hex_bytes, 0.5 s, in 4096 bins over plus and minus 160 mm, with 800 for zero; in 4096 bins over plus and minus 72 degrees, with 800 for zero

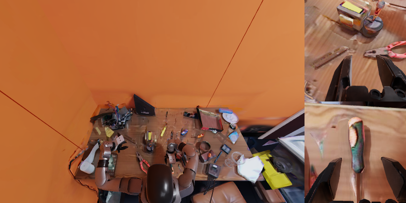R 116 1035 238, 1 85 -53, -100 -2 -5, 57. L -219 892 333, 63 71 30, 45 -2 -89, 34. Camera 1072, -2 76 65, 100 3 0

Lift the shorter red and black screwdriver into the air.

7AE7FB87F8078007FE572800800800800800800938
